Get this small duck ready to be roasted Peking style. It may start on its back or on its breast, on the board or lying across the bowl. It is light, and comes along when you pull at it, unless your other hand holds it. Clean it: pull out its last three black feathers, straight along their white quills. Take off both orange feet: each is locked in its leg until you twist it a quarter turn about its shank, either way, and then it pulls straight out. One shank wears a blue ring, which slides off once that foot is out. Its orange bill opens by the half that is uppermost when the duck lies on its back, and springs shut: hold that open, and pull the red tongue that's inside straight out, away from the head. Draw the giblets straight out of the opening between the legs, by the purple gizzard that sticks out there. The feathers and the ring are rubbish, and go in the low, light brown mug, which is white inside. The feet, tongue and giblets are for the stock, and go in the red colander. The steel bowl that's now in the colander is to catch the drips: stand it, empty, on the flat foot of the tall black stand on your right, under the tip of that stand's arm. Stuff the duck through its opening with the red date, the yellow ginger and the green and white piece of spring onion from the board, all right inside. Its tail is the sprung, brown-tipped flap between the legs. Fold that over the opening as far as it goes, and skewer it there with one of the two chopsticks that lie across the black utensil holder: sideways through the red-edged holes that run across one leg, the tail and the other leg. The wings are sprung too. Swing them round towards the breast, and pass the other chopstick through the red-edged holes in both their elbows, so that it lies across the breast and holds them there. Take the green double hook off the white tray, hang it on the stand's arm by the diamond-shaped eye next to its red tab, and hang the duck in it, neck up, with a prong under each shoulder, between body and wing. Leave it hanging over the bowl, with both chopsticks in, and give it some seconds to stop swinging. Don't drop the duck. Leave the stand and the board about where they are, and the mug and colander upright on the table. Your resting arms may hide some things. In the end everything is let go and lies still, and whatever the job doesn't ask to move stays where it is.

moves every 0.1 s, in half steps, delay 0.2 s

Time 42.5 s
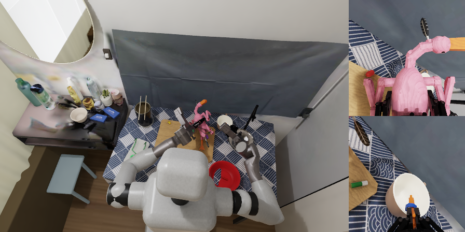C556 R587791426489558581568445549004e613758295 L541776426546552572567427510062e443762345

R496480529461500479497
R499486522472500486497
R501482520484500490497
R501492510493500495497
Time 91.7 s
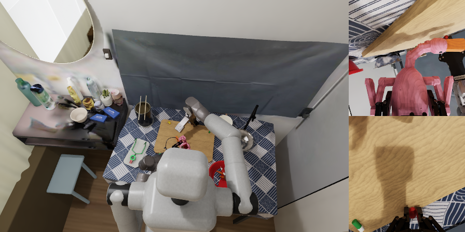C556 R534805436513598513432499573014e562710363 L518781381578536552455474585062e449775273

R501470490497500505490
R497436482495502507490
R491416455490504528490e596442492
R483420424482506545490e632448479
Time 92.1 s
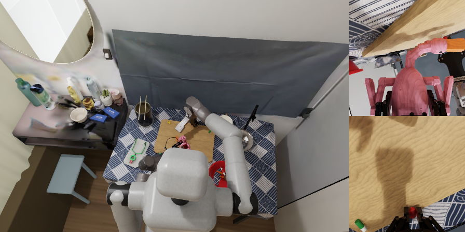C556 R534801434511599510432500573014e568707362 L518781381578536552455474585062e449775273

R487424409479510552490
R483424408479508552490
R483424408479506552490
R485424407479506552490
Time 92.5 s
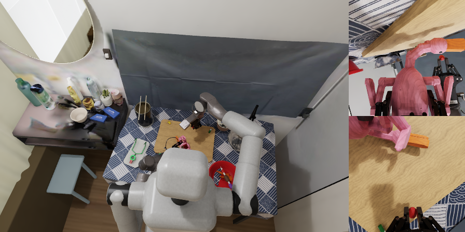C556 R530786417477597496438489578014e590699356 L518781381578536552455474585062e449775273

R484424405481506549490
R482422404481504549490
R480418402481500549490
R480420404481500547490
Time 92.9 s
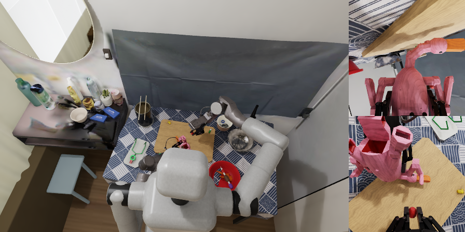C556 R526771397444581484447480582014e609700345 L518781381578536552455474585062e449775273

R481430410482498543490e552510442
R484436417485498538490
R492458443489500524490
R495472462494500515490
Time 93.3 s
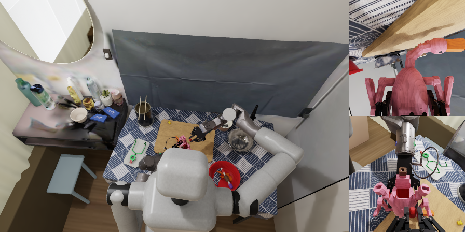C556 R522756379422557474453475585014e620702335 L518781381578536552455474585062e449775273

R495486482497500508490
R497494494
hold
hold
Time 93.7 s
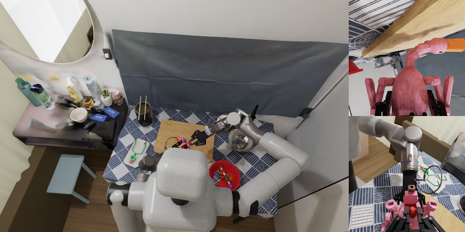C556 R521753375419552473455474585014e624703331 L518781381578536552455474585062e449775273

hold
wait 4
R487508494
R472518490
R468526486
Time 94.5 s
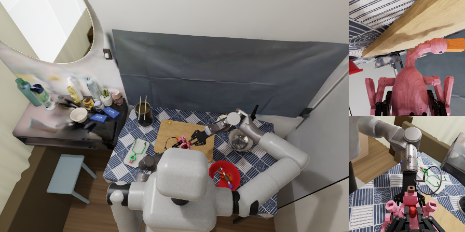C556 R520753375418551473456474586014e623703331 L518781381578536552455474585062e449775273

R470530486498500498490
R481532493
R492530497
R498520500
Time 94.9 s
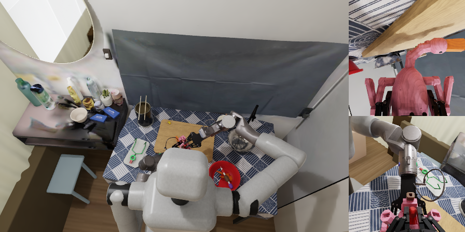C556 R514758373418551473456474586014e622705333 L518781381578536552455474585062e449775273

R500510500
R502504500498500498514
R502504500498500498507
R502504500500500498505
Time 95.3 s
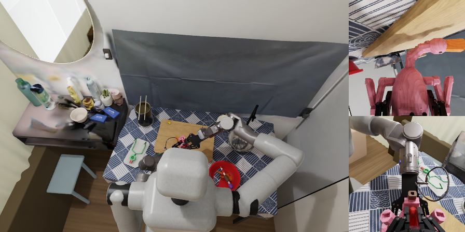C556 R514760373418551473456474586015e621705334 L518781381578536552455474585062e449775273

hold
hold
hold
hold
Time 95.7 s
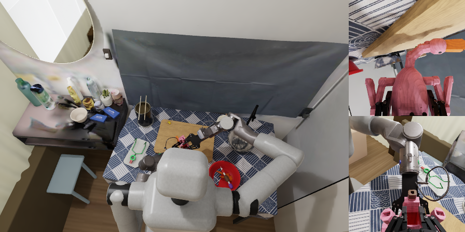C556 R514760373418551473456475586021e621705334 L518781381578536552455474585062e449775273

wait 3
R517484504
R531468508
R544464526512498498500
R548470542523494495500
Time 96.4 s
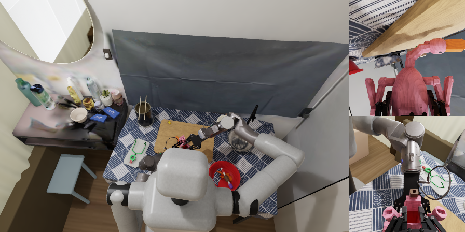C556 R517758373419552472455476586021e622704333 L518781381578536552455474586062e449775273

R543498558541488488500
R532522570552484484500
R524532571556482482500
R522532572556482482500
